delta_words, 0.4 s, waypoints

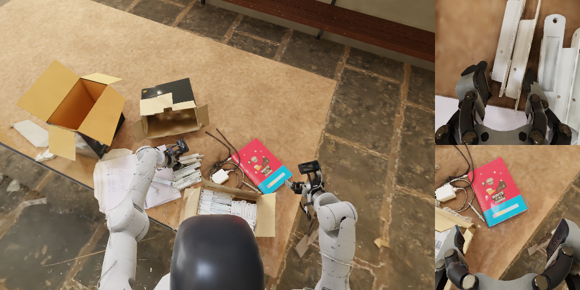R 347 971 387, -20 60 78, 97 1 24, 121. L -164 1208 565, 48 80 35, 50 8 -86, 49. Camera 1225, 2 88 48, 100 -2 0

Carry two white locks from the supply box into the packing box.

L left 11 up 33 near 6 tipaway 0 close 42
